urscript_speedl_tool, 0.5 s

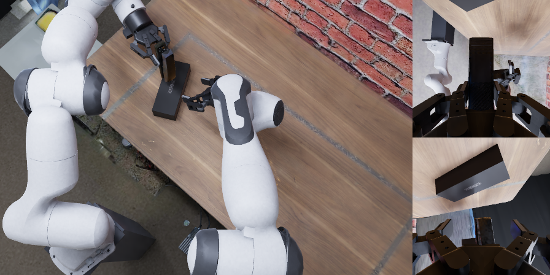R -38 1135 502, -70 55 45, -64 -21 -74, 85. L -138 1094 593, 55 23 -80, 81 8 58, 35. Camera 1325, 0 96 29, 100 0 0

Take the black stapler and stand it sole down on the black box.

speedl(in_tool([-0.093, -0.009, -0.055, -0.06, -0.46, 0.21]), a=5) # right
rq_move(0) # right
speedl(in_tool([-0.003, 0.004, 0.010, -0.18, -0.39, -0.32]), a=5) # left
rq_move(254) # left
